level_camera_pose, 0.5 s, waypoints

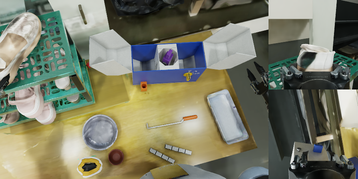R 508 947 369, -32 14 94, -17 96 -20, 50. L -417 671 260, 35 24 91, 93 1 -36, 86. Camera 1178, 0 96 27, 100 0 0
R627737342468514594483596480050 L396668315535524591593501464086

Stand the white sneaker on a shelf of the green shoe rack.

L396670315535525590593500464050
